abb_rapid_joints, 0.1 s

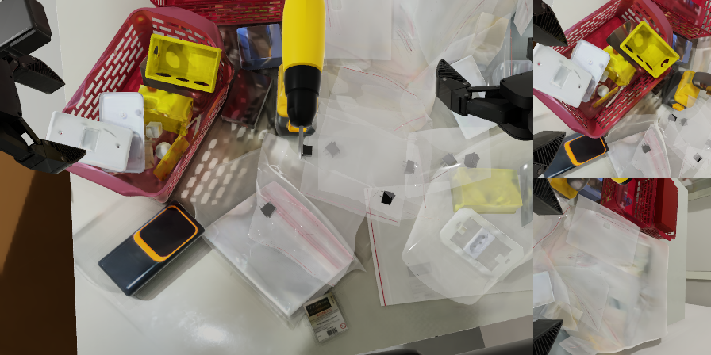R joints 1 -18 -10 -143 -48 82 -23, 475 -233 206, 80 11 -59, 14 -99 0, 108. L joints -41 64 -39 -112 8 49 -74, 448 273 188, 9 -42 -90, -97 -25 2, 93. Camera 147 73 846, 30 -4 -95, -12 -99 0
T_ROB_R: MoveAbsJ [0.9,-17.5,-10.3,-142.5,-48.0,82.1,-23.5], vmax, fine, tool0;
T_ROB_R: g_MoveTo 108.0;
T_ROB_L: MoveAbsJ [-40.8,63.6,-38.8,-112.1,8.1,49.2,-74.4], vmax, fine, tool0;
T_ROB_L: g_MoveTo 93.1;

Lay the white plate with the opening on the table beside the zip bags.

T_ROB_L: MoveAbsJ [-54.5,56.8,-53.3,-102.7,-6.6,43.2,-88.1], vmax, fine, tool0;
T_ROB_L: g_MoveTo 87.2;
